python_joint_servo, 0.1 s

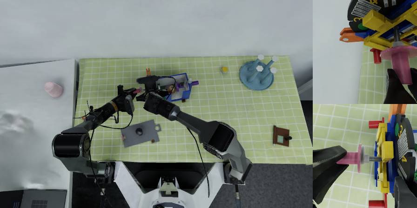R joints 57 117 -100 -28 56 57, 348 68 158, 52 9 -85, 18 -98 0, 5. L joints -1 95 -32 57 -46 34, 370 162 118, 68 -59 -43, -58 -8 -81, 20. Camera -4 -1 999, 33 5 -94, 0 -100 -6
right.servo_j([1.000, 2.039, -1.749, -0.489, 0.983, 0.987])
right.gripper.move(0.005)
left.servo_j([-0.009, 1.660, -0.559, 0.990, -0.795, 0.596])
left.gripper.move(0.020)

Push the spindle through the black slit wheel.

right.servo_j([0.969, 2.073, -1.850, -0.394, 1.068, 0.889])
right.gripper.move(0.000)
left.servo_j([-0.029, 1.681, -0.532, 0.885, -0.884, 0.720])
left.gripper.move(0.008)
